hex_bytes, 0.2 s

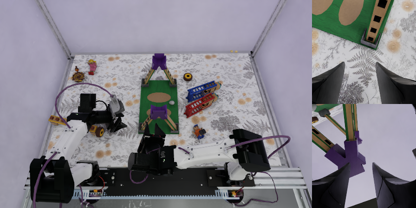R -29 752 336, -22 46 86, -92 -39 -2, 36. L -161 837 408, 81 50 30, 34 1 -94, 53. Camera 944, -1 86 51, 100 1 0

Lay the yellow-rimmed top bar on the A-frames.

8057F68108128017FD98980080080080080080069C
